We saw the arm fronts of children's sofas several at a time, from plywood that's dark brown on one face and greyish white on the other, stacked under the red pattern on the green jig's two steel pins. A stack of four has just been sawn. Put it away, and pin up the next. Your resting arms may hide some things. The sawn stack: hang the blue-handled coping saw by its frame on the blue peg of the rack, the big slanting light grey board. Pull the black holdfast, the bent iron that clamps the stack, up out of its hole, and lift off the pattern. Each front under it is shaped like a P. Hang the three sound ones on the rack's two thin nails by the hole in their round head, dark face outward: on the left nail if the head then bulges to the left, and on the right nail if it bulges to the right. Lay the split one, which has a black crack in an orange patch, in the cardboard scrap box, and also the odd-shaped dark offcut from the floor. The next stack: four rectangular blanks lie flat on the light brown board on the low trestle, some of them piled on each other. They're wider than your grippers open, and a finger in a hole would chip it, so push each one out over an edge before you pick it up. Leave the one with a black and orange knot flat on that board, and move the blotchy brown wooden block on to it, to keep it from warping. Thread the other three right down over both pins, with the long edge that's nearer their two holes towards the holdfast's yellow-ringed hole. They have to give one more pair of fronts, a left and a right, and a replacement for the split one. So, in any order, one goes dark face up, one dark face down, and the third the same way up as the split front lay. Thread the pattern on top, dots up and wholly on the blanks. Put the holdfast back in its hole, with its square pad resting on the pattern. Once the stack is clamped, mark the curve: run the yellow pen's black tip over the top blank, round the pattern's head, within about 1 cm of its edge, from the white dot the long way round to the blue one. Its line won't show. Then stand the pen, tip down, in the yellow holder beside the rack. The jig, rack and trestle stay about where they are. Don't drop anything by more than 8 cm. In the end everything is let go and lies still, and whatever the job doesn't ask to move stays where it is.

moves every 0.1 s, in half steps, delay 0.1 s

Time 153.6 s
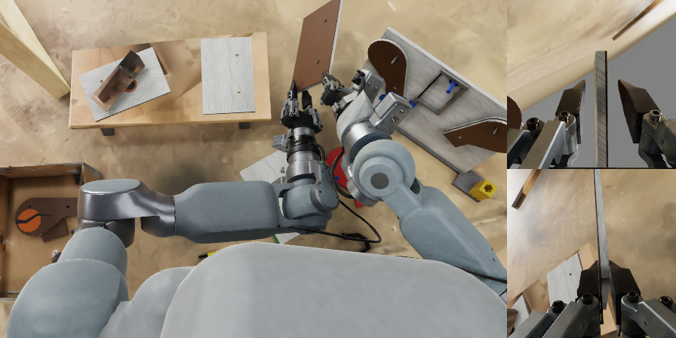C579 R537714343481560578584551481008e613682219 L525732347500534594417448518028e438689264

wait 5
L501492476
L500482452
L503486439489498491500e487524439
L497492444482494482500e485526423
L491502461470488467500
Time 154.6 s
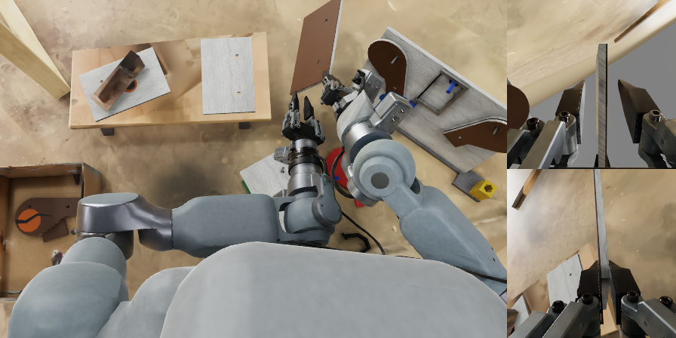C579 R537714343481559578584551481008e613682219 L526730337500539592413454520028e437691257

L491512475461484458500
L486508486456480451500e487512443
L488510483449478446500e489512439
L482510482447474446500
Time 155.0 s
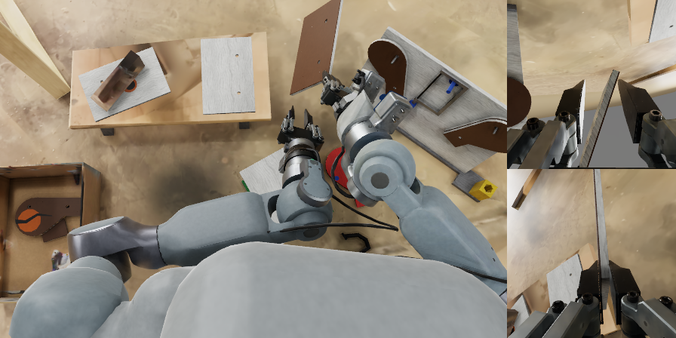C579 R537714343481559578584551481008e613682219 L525735331508568573402493517028e436694247

L480502486448470450500
L478502485444466456506
L476496487443462461506
R501508478499494508493 L472494485442458469516e493488557
